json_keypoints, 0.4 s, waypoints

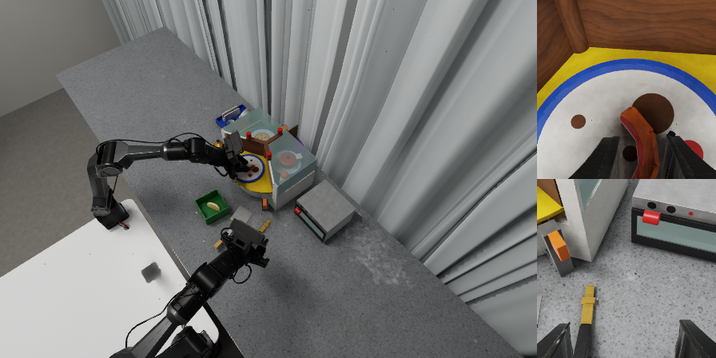R 307 -229 207, 77 24 -59, 30 -96 -1, 49. L 464 39 131, 63 -30 -71, -42 -91 0, 24. Camera 111 -516 1065, 34 41 -84, 77 -64 0
{"right": {"points": [215.3, -257.7, 278.0, 297.2, -195.7, 207.0, 317.6, -261.4, 206.5]}, "left": {"points": [387.4, 75.0, 216.6, 454.2, 19.1, 131.3, 472.9, 59.0, 131.1]}}

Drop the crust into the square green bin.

{"right": {"points": [215.2, -257.8, 278.0, 297.0, -195.5, 207.0, 317.5, -262.0, 206.4]}, "left": {"points": [394.3, 71.4, 201.9, 460.8, 16.7, 115.6, 479.1, 56.1, 115.6]}}
